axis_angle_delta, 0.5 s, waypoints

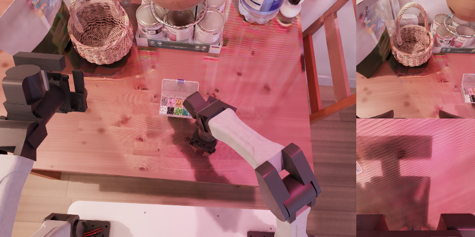R 262 -54 16, 0 -3 -100, -41 -91 3, 24. L 343 296 257, 78 -2 -62, -2 -100 0, 74. Camera 72 13 933, 31 1 -95, 6 -100 1

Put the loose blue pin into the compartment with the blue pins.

right position: -0.5 0.4 -0.3; rotation: 0.80 0.57 0.17 0.9; gripper: 2.5
left position: 0.0 0.0 0.0
